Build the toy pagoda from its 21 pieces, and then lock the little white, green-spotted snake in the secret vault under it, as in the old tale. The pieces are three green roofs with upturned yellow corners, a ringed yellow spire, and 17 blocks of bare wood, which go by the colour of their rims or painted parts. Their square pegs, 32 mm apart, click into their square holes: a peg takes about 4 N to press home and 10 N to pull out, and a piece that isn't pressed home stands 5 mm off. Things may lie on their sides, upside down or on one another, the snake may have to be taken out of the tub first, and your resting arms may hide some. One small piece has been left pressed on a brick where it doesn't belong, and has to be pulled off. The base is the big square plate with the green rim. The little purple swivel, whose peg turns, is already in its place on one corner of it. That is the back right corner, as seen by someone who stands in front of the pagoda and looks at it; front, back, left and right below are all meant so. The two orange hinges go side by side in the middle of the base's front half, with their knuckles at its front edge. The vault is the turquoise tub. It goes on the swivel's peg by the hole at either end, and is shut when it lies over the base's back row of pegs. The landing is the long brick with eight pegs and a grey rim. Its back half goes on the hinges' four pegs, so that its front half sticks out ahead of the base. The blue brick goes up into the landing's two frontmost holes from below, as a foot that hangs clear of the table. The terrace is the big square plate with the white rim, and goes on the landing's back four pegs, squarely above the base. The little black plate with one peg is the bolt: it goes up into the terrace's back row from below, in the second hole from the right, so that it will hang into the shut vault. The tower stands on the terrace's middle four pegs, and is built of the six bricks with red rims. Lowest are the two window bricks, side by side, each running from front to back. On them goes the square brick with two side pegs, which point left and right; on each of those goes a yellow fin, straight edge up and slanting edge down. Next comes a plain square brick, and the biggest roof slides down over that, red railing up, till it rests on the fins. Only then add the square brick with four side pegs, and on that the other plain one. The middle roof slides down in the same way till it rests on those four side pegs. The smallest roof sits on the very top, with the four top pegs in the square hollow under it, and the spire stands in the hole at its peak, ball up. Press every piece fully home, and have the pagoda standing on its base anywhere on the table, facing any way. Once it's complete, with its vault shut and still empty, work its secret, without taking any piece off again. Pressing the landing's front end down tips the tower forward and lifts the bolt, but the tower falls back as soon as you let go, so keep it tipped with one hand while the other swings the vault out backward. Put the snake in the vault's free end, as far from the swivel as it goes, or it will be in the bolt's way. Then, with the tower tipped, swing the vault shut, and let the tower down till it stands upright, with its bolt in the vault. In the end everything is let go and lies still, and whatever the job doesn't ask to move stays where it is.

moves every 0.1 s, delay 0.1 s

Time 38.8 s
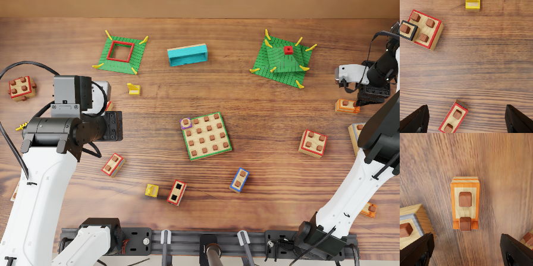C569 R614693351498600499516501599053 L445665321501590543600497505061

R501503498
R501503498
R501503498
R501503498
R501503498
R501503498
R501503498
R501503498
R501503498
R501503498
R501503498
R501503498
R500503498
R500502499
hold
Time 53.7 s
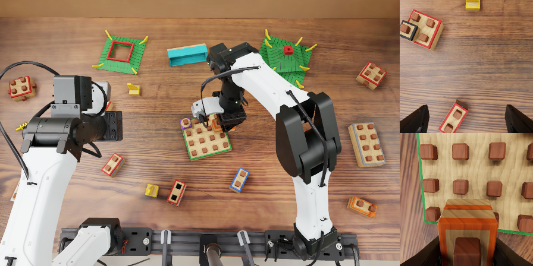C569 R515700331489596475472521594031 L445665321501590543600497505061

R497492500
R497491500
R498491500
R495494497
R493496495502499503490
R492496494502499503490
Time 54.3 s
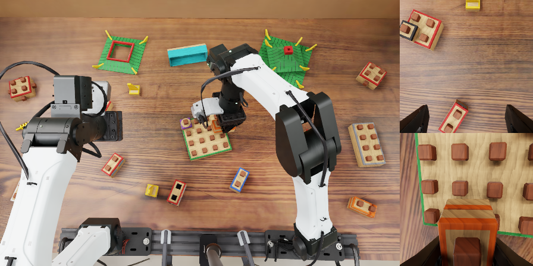C569 R515701330489596475473521594031 L445665321501590543600497505061

R491495494503499503490
R493495495503500503490
R494495496502500503490
R496495497502500502490
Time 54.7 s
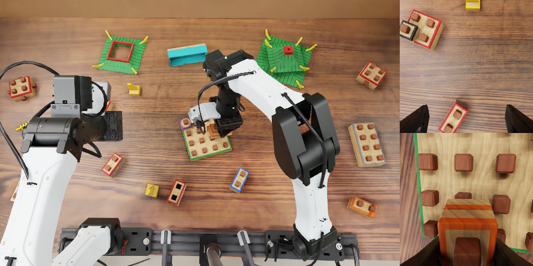C569 R513703328489596475471521593031 L445665321501590543600497505061

R496494498502500502490
R496494498502500502490
R496494498
R497494498
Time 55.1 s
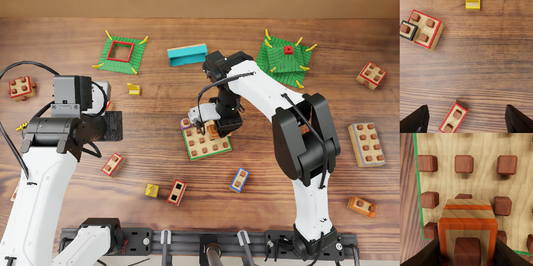C569 R513704328488596476471520594031 L445665321501590543600497505061

R497494498
R497493498
R497494498
R497494498
R497493498
R497493498
R497493498
R497494498
R497494498
R497494498
R498494499
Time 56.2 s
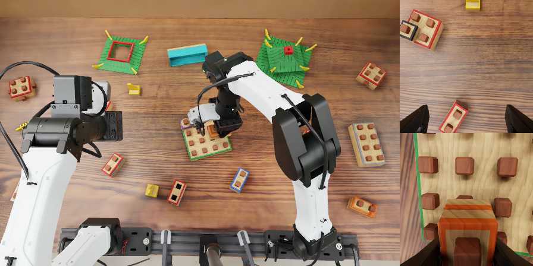C569 R513704328488596476471520594031 L445665321501590543600497505061

R498494499
R498494499
R498494499
R498494499
R498494500
R498495501
R499496501
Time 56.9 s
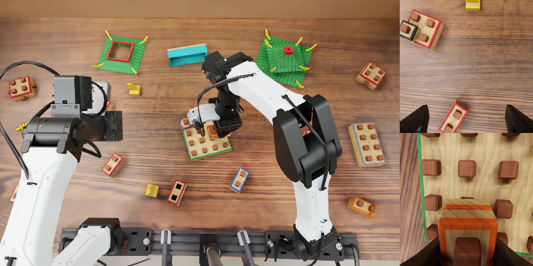C569 R512703328488596476471519594031 L445665321501590543600497505061

R499498501
R500498501
R500498501
R500499501
R499500501
R499501500
R499502500
hold
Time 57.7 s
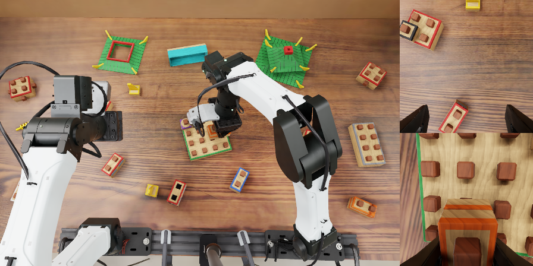C569 R512703328487596477471519594031 L445665321501590543600497505061

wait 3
R499500499
R499500498
R498500496
R498500496
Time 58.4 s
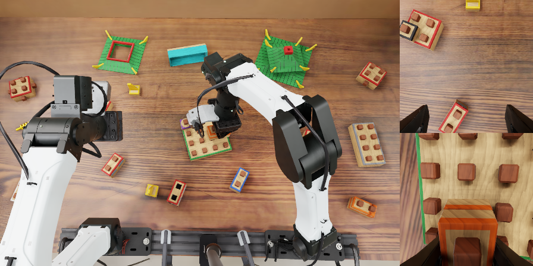C569 R512703327487596477471519594031 L445665321501590543600497505061

R498500496
R499501496499500501490
R498501497
R498500497
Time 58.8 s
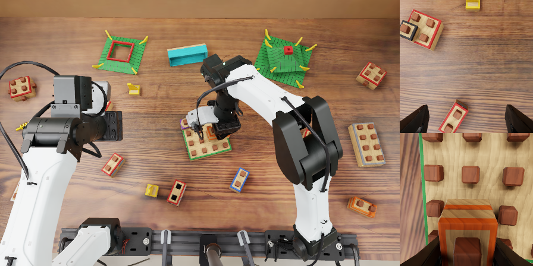C569 R512704326487596477471519594031 L445665321501590543600497505061

R498499498
R498499498
R498499498
R498499498
R498499498
R498499498
R498499498
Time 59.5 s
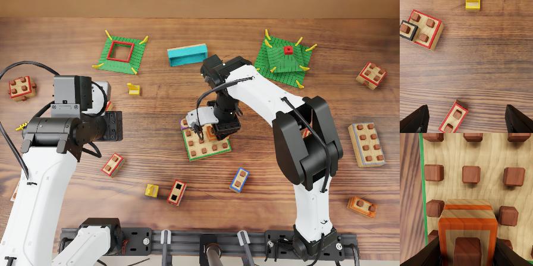C569 R511704326487596477471519594031 L445665321501590543600497505061

R499500499
hold
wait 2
R499501500503501498490
R498502499506502497490
